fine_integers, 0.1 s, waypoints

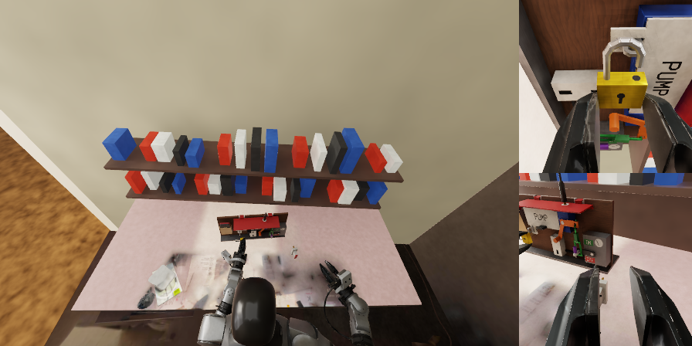R 236 -267 183, 84 53 -4, 53 -85 0, 21. L 361 80 86, 99 -14 2, -2 0 100, 30. Camera -69 12 1021, 70 1 -72, 4 -100 3
23564,-26683,18339,-19477,-5602,-18617,2068,36074,8006,8607,12567,10872,11211,2993

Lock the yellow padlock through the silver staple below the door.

23569,-26673,18354,-19540,-5550,-18572,2146,36578,7827,8691,12683,10671,11243,1824
